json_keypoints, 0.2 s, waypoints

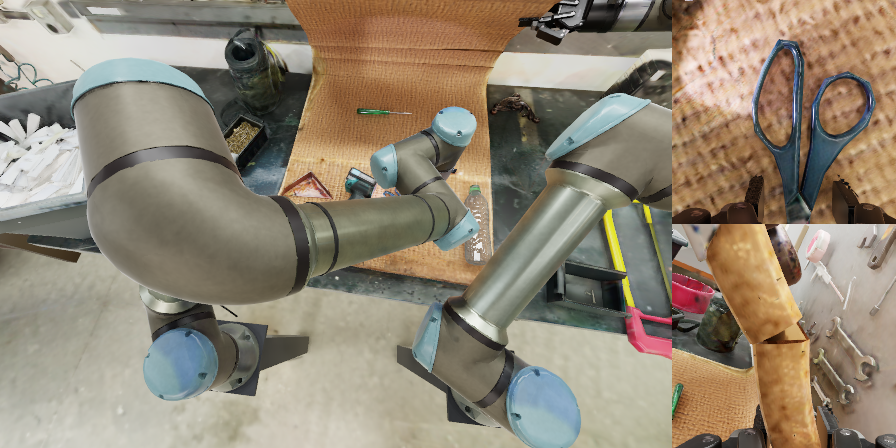R 852 -376 304, 31 93 -21, 89 -20 42, 32. L 441 -153 45, -1 1 -100, 87 -49 -1, 45. Camera 77 1 748, 38 9 -92, 10 -99 -6
{"right": {"points": [814.9, -487.5, 329.0, 829.4, -371.0, 293.2, 875.2, -381.5, 314.8]}, "left": {"points": [442.3, -153.9, 165.1, 469.7, -169.1, 44.8, 413.2, -137.1, 45.4]}}

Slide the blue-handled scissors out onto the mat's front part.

{"right": {"points": [815.0, -487.5, 329.1, 843.5, -374.3, 299.9, 861.2, -378.3, 308.3]}, "left": {"points": [443.1, -155.0, 202.4, 471.0, -170.9, 82.2, 414.0, -138.7, 82.6]}}
